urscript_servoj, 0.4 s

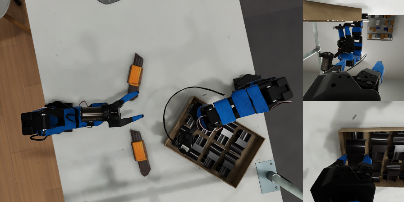R joints -12 -5 18 72 127, -54 -125 66, -2 8 -100, -65 -76 -5, 40. L joints -4 -3 71 -67 93, -8 45 122, -6 -100 0, 100 -6 0, 58. Camera 1 4 710, 2 0 -100, -14 -99 -1
servoj([-0.2035, -0.0856, 0.3143, 1.2595, 2.2246]) # right
rq_move(166) # right
servoj([-0.0783, -0.0605, 1.2343, -1.1743, 1.6264]) # left
rq_move(124) # left

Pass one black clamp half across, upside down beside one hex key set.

servoj([-0.0794, -0.4714, 0.6374, 0.7128, 1.9941]) # right
rq_move(215) # right
rq_move(126) # left
